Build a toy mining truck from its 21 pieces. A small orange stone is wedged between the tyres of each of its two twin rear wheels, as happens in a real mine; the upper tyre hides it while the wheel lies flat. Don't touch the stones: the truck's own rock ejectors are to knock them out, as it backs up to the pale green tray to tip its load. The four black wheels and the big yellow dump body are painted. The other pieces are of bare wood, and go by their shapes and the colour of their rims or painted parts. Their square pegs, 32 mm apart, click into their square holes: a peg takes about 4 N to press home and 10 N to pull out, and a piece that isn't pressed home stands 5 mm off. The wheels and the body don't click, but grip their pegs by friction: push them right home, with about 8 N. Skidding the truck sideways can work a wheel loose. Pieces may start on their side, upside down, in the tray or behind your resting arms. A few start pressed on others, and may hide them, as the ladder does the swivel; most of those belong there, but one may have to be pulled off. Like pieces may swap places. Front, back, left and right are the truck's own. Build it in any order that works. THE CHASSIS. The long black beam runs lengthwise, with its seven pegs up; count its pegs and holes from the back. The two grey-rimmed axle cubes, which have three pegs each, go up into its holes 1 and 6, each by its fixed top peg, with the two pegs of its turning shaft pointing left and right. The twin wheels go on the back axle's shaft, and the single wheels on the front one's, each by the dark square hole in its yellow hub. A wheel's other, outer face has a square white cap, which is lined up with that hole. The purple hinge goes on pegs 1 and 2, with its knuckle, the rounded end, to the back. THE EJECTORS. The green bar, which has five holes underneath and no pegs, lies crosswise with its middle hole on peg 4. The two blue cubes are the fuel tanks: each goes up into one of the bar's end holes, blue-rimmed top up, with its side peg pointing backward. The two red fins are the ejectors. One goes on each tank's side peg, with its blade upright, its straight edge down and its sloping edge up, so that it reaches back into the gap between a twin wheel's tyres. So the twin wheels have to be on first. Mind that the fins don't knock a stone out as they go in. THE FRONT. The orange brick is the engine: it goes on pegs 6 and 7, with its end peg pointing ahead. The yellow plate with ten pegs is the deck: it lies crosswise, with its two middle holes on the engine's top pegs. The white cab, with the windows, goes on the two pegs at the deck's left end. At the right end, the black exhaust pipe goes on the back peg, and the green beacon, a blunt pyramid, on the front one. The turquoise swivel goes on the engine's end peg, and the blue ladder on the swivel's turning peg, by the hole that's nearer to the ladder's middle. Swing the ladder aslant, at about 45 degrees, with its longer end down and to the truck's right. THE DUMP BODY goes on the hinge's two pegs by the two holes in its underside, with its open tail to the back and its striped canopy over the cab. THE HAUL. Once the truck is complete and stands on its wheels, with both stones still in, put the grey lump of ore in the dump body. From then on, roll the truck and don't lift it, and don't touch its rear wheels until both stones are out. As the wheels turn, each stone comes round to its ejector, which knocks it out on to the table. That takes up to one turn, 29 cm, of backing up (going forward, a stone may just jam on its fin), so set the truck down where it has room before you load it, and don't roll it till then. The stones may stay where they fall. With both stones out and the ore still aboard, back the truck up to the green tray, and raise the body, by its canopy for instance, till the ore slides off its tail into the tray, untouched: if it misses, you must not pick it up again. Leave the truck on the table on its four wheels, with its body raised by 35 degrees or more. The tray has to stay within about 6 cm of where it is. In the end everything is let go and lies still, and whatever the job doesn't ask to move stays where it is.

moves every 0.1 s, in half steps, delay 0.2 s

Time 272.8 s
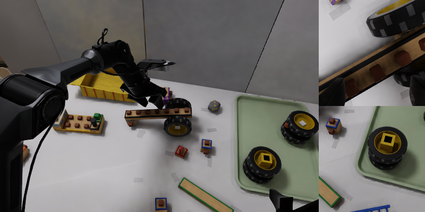C552 R569622292497572570600497507099 L494648368540592498581464454057

L479492498477454499500
L479492498478454501500
L483492497478452501500
L485492497477452499500
L483492497477452499500
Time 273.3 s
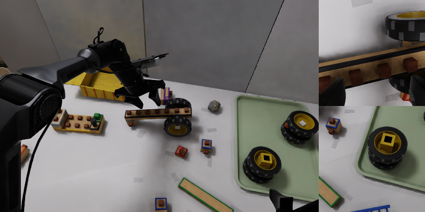C552 R569622292497572570600497507099 L491648368540592497591460487057

L482492500477452499500
L482492500477452499500
L483492497477452499500
L485492495475452499500
L485492497475452499500
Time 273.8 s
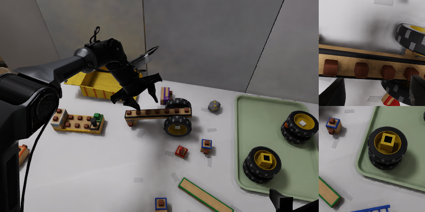C552 R569622292497572570600497507099 L489647368540592497590462522057

L485490497477452499500
L483490497477452499500
L483490497477452499500
L485492497477452499500
L485492495477452499500
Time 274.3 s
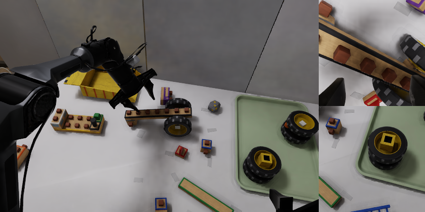C552 R569622292497572570600497507099 L488646368541591496578468554057

L485492495475452499500
L485492495475452499500
L485492495475452499500
L485492495478452501500
L485492495478454501500
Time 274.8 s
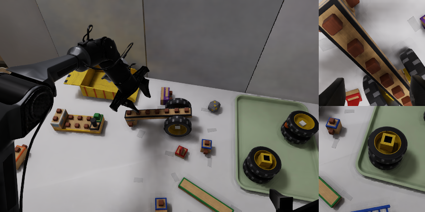C552 R569622292497572570600497507099 L486646368541591496556478580057

L485492495478454501500
L483492495480456500500
L483492495482460500500
L485494495482466500500
L489498496485470499500
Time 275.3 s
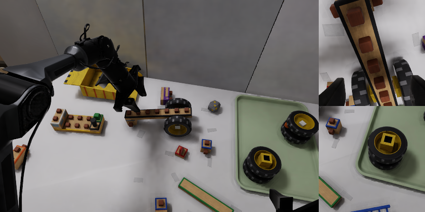C552 R569622292497572570600497507099 L485645368542591496532490594057

L493504495487474499500
L497508496492482500500
L502510498494488499500
L504512497496492499500
L502510500498494498500
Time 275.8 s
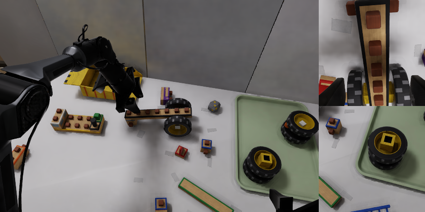C552 R569622292497572570600497507099 L484646367542591495514499599057

L500510498498494498500
L500510498
L499508496
L500506498
L500506498
